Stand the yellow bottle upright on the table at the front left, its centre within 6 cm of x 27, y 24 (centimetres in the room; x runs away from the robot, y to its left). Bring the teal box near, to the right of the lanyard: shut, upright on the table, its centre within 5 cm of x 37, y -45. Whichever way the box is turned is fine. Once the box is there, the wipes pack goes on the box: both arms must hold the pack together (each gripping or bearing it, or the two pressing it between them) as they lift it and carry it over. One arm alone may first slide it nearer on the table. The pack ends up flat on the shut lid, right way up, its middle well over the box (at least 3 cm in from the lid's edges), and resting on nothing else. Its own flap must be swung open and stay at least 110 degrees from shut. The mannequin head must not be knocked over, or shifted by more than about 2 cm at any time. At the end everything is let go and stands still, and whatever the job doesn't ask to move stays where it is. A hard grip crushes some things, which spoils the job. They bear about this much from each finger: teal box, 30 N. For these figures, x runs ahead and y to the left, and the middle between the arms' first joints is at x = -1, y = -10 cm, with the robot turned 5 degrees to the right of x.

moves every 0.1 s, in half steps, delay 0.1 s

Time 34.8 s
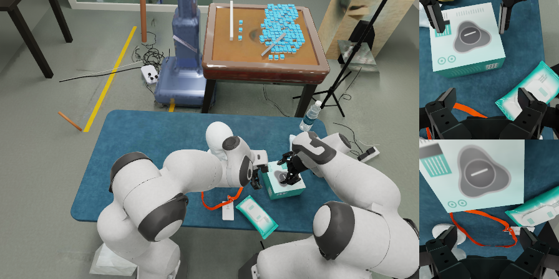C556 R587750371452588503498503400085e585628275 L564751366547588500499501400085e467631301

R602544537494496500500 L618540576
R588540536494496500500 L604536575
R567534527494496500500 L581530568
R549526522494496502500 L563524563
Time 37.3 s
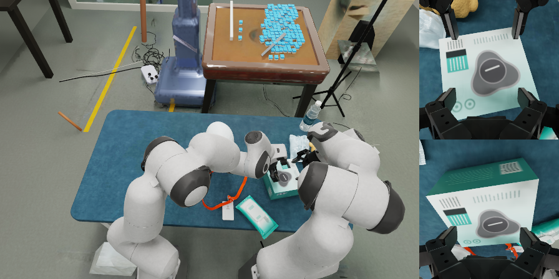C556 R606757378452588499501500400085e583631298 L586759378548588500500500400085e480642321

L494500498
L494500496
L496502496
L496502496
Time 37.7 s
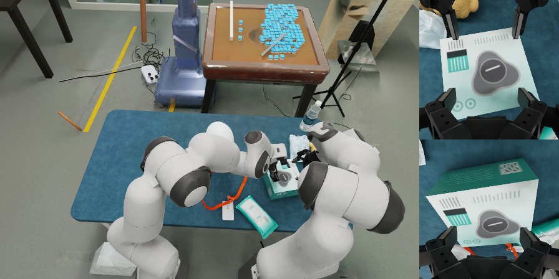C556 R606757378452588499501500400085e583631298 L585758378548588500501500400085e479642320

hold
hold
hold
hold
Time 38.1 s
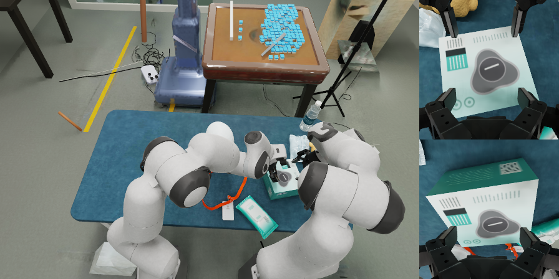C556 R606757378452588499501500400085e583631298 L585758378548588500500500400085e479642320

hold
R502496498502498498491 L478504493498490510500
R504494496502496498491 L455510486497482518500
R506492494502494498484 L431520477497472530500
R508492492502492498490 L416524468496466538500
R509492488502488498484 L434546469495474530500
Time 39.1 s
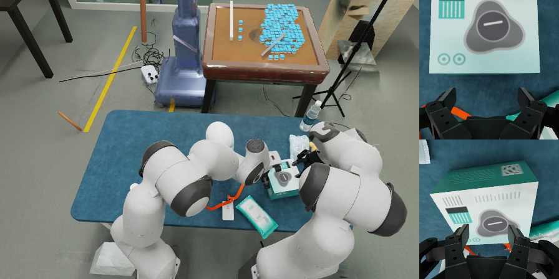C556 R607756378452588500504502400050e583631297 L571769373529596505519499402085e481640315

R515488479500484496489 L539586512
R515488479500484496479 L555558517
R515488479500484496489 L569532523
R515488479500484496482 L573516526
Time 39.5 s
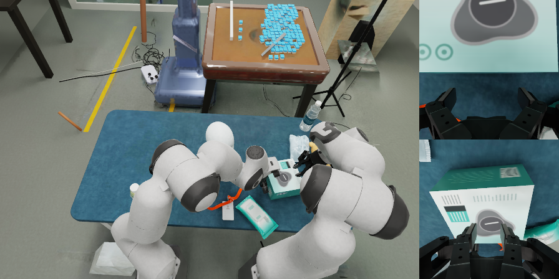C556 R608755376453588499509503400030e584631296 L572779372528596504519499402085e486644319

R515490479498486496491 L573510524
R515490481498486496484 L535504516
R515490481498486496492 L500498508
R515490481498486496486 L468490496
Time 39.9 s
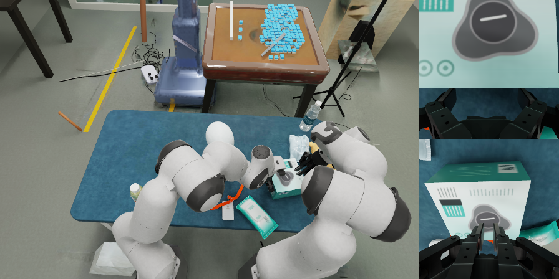C556 R609754375454589497514504401011e584630294 L578778374529595506520500402085e489646319

R515490481500488496493 L443480483498500502500
R497494470500482496495 L424478454498496502500
R480496459502476496500 L416478428498492500500
R453500440502468494500 L417482406500490500500
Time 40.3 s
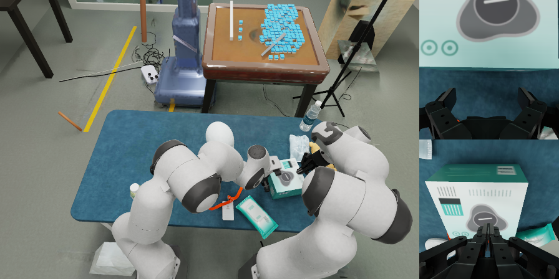C556 R610753374455589496519504402001e584630293 L571777372527596506522500402085e485643317

R432502427504462494500 L419484394500486500500
R418504420508458492499 L421488390500484500500
R414504420510458492499 L425488390500484498500
R414508420511456489499 L435490389500480498500
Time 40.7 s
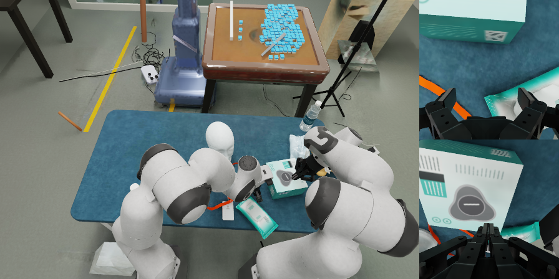C556 R602753366458590488535504406001e584629285 L559776359526596507528499404085e479637309

R416510420513456489499 L443490389500476500500
R420524426514458491499 L456494388500468502500
R427536431514460491499 L469496389502462502500
R437550443512472493499 L479498391502458502500
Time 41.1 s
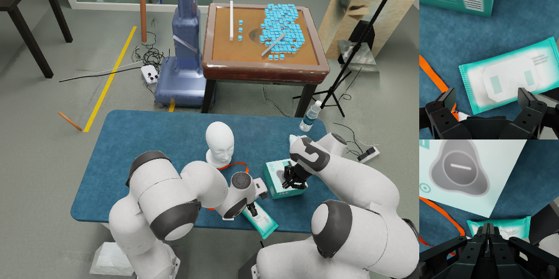C556 R589755356464592484552506415001e584628273 L551776342523597509540499408085e474632300

R450560452508482494499 L485500391500454502500
R460570462506488496499 L489502400500458500500
R469576471504492496499 L492502410498462500500
R473574479504494498499 L493500438498472500500
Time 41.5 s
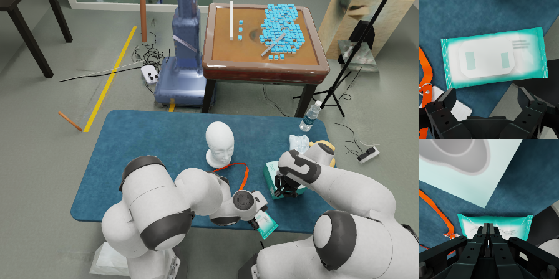C556 R582762349467593484559507420001e584628270 L548777328519597513556500417085e471631295

R477572485 L497498470500482502500
R486554493 L498496496502492502500
R494536496 L500496510
R500522500 L500496510
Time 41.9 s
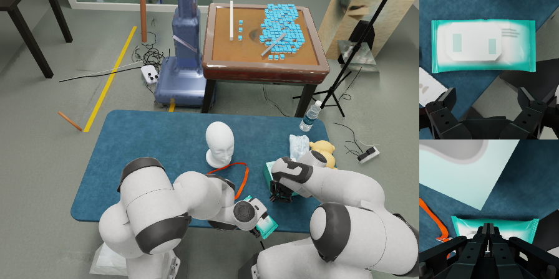C556 R578770347467593484560508420001e583628274 L547777321519597513563499423085e470630294

R500514502 L502496508
R500510502 L504496504
R500510502 L506498502
R500510500 L506498502
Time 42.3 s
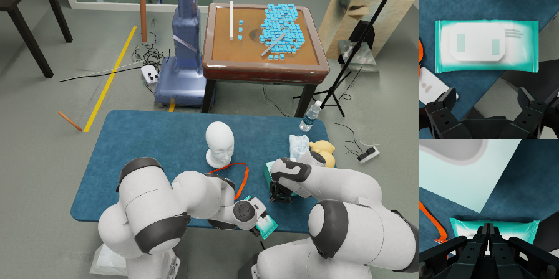C556 R578771347467593485560508420001e583628276 L547777322518597514564499423085e469630294

R500508500 L506500504
R500506498 L504500504
L502502502
hold
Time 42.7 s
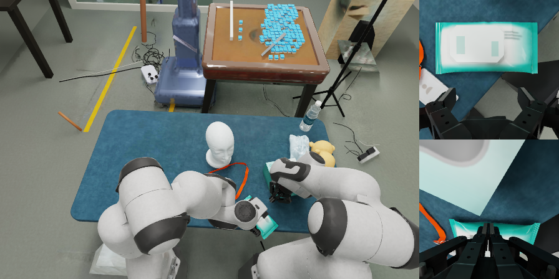C556 R578772347468593484561508421001e583628277 L547776322518597515564500423085e469630294

hold
hold
hold
hold
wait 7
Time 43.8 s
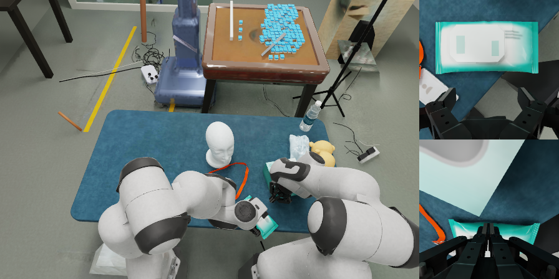C556 R578773347468593484561508421001e583628278 L547777322517597515563500423085e469630294

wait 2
R496510496504500496499 L502512502
R494520490508500492499 L502526502
R489528487509500488499 L502538504
R485532483509500486499 L506548502
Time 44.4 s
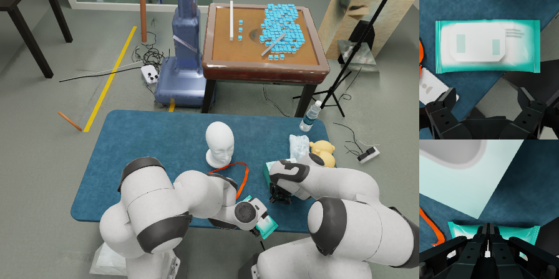C556 R579774347470594487561508421001e583628278 L547778322517597515563501423085e471631295

R483534483507500488499 L508552502
R483534487506502490499 L510554500
R486536491504502492499 L512548497
R488540493500500494499 L512542497
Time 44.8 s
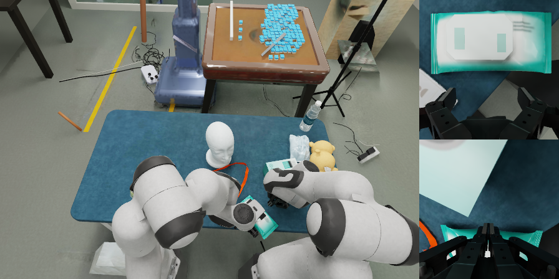C556 R577779344474596492561510421001e582628279 L546785323516597515564502423085e478634297

R492544494 L514534495
R496546494498498496499 L512528495
R502544496496498494499 L512524495
R504540498496496494499 L512520495
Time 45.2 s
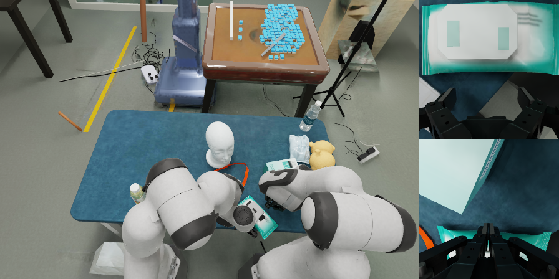C556 R574783343474596493560511421001e580628284 L546790323516598515564502423085e486637297

R506536500496496494499 L510520496
R504532504498496496499 L510518496
R504532506 L510518496
R502532508 L510520496
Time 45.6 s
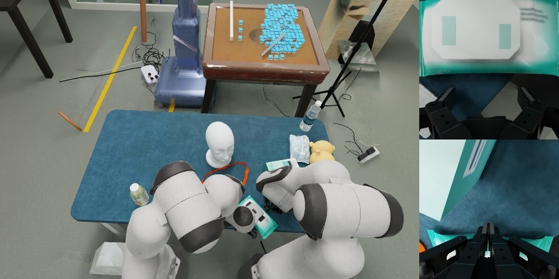C556 R574787341475597493560510421001e577629290 L546793323516597516564502423085e490639296

R502526510496496496499 L510514496
R502520510496496496499 L510510494
R501514512496496496499 L510506492
R501512512 L512504491
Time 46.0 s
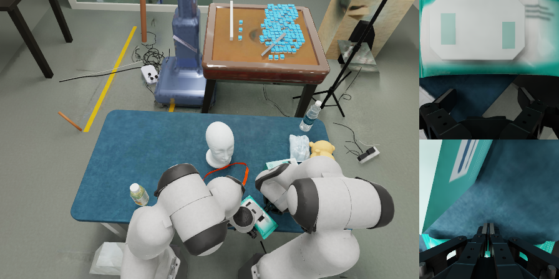C556 R575789341475597493560510421001e575629294 L546794324516597516564502423085e492640295

R501512512 L512504491
R501512512 L512504491
R501512512 L510504492
R501512512 L508504492
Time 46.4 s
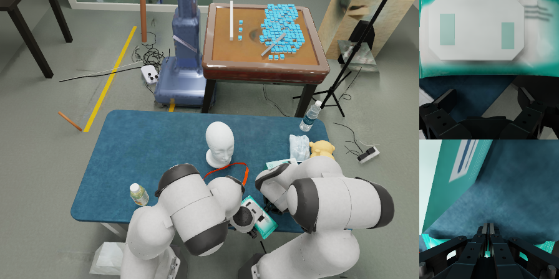C556 R575789341475597493560510421001e575629294 L547794324517597515564501423085e492640295

R501512512 L506504494
R501512512 L506502494
R501512512 L504502494
R501512512 L502500496
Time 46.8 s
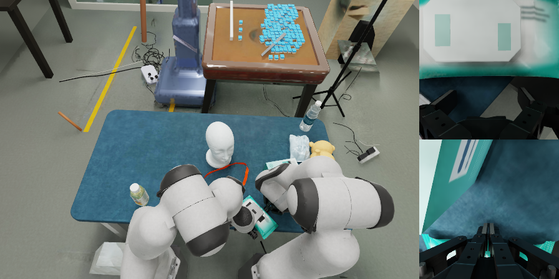C556 R575789341475597493560510421001e575629294 L548795323518597515563500423085e493641295

R501512512
R501512512
R501512512
R496510508496496498499 L500498500
R494508504494496502499 L502498500
R490508500492496504499 L502496502
R488506497490496506499 L504496504
R484506495488496509499 L506496508
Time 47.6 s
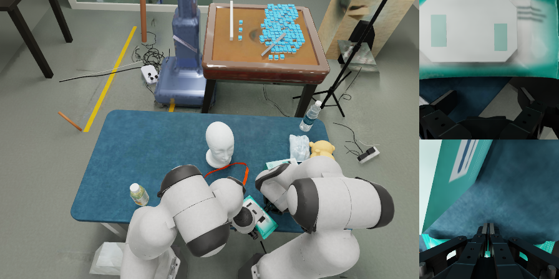C556 R574789341475597493560510421001e575629294 L548795323518597514563500422085e494641295

R482504491487496511499 L509496512
R484504491487496511499 L509496516
R486504491486496509499 L511496521
R488504493488496509499 L509496526
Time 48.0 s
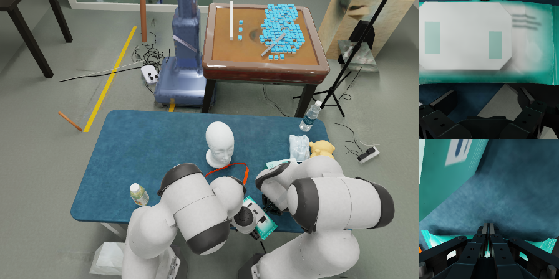C556 R572789339471595490560510421001e575629294 L550795322519597513563498423085e494641296

R490504492488496509499 L509496528
R494504496490496506499 L505496528
R496506498492496504499 L501496528504500504500
R498506498492496502499 L499496526504502504500
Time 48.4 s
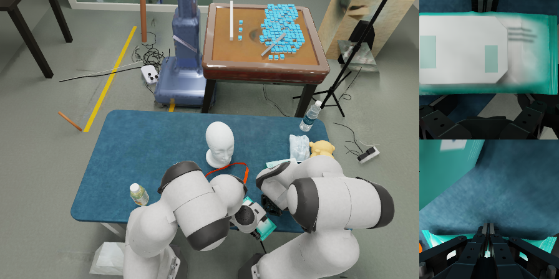C556 R571789339469594488560510420001e575629294 L551795322519597512564497423085e493641298

R498506498492496502499 L499496526504502504500
R498506498492496502499 L499496526504502504500
R498506498492496502499 L499496526506502504500
R500506498492496502499 L499494526506502504500
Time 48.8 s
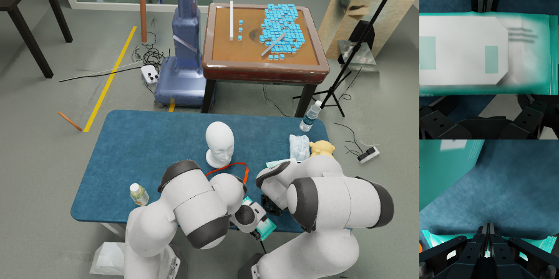C556 R570789339468594487560509420001e575630294 L551795322519597512564497423085e493642298

R500504498494496500499 L499494522
R500506496 L499494520
R500506496 L501492516
R500506496 L501492514
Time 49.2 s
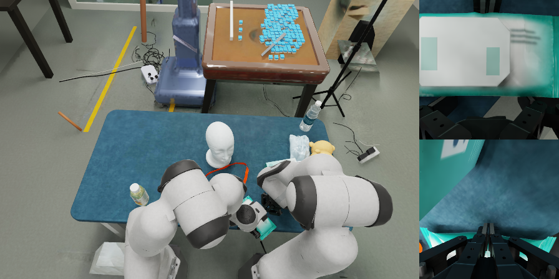C556 R570789339467593485560509420001e575630295 L551795324518598513563499422085e493642299

R500506496 L501492512
R500506496 L501492512
R500506496 L501492512
R500506496 L501492512
R500506496 L501492512
R500506496 L501492512
R500506496 L501492512
R500506496 L501492512
R500506496 L501492512
R500506496 L494490508
R500506496 L488488503
R500506496 L482486501
R500506496 L478484499
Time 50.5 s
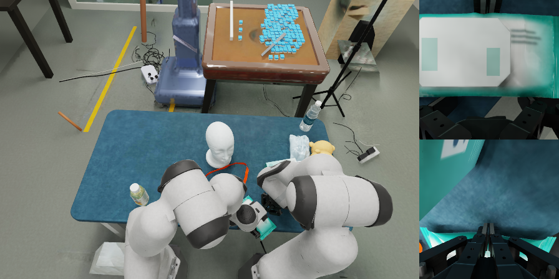C556 R570789339467593485560509420001e575630295 L551795324517598514562500422085e493642298

R500506496 L480484503
R500506496 L484484505
R498506496 L488484509
R496506494 L492484510
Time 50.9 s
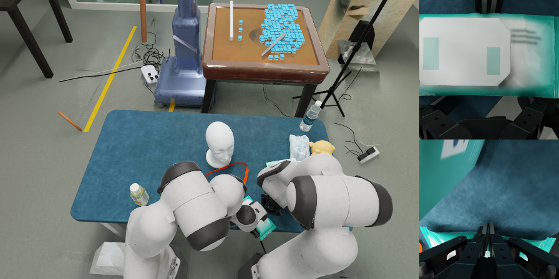C556 R570789339467593485560509420001e575630295 L551795324517597514562501421085e493641298

R494506492 L497484514
R494506490498500498499 L501484516
R492506490 L505484520
R489506489 L509484522
